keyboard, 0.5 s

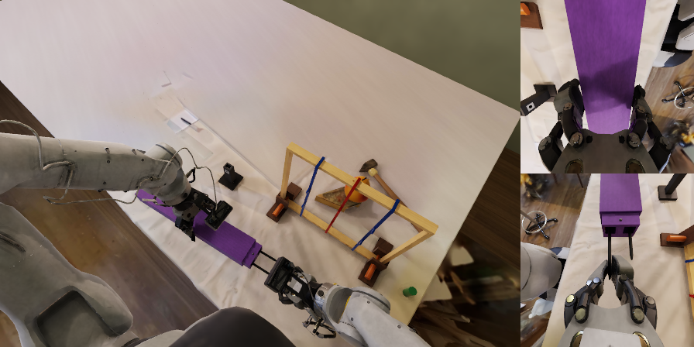R 34 758 137, -70 57 43, 52 0 85, 5. L -161 759 278, 28 94 -19, -53 -1 -85, 82. Camera 868, 0 86 50, 100 0 0

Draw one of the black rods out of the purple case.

R> d84 r2 s51 x5 L> a51 w31 x40
